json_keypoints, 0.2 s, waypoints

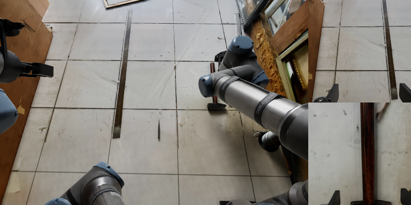R 544 -269 63, 0 0 -100, -6 -100 0, 88. L 370 363 430, 47 2 -88, 1 -100 -2, 88. Camera 41 18 892, 46 1 -89, 2 -100 -1
{"right": {"points": [544.1, -269.2, 183.1, 547.5, -215.3, 63.1, 541.3, -322.7, 63.0]}, "left": {"points": [312.6, 361.2, 535.7, 370.0, 309.5, 429.2, 369.2, 417.1, 430.9]}}

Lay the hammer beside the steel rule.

{"right": {"points": [547.9, -269.9, 181.2, 550.4, -230.7, 61.2, 546.0, -308.8, 61.1]}, "left": {"points": [312.6, 361.2, 535.5, 369.9, 309.7, 429.1, 369.2, 416.8, 430.8]}}
